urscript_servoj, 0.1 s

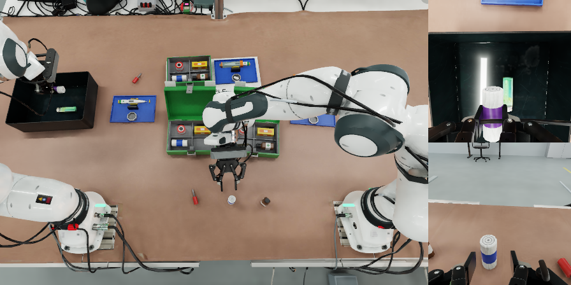R joints 53 40 7 -105 43 100 -151, 72 -20 72, -88 -5 -48, -8 100 3, 50. L joints -9 2 26 -140 0 143 105, 465 682 145, 1 1 -100, -100 -6 -1, 27. Camera -99 25 1034, 35 1 -94, 0 -100 -1
servoj([0.9195, 0.6987, 0.1263, -1.8399, 0.7495, 1.7479, -2.6407]) # right
rq_move(113) # right
servoj([-0.1530, 0.0333, 0.4622, -2.4393, -0.0033, 2.4969, 1.8251]) # left
rq_move(179) # left

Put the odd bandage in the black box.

servoj([0.9268, 0.6914, 0.1154, -1.8391, 0.7161, 1.7339, -2.6115]) # right
rq_move(112) # right
servoj([-0.0911, 0.2797, 0.4226, -2.3486, -0.2115, 2.6144, 2.0241]) # left
rq_move(255) # left
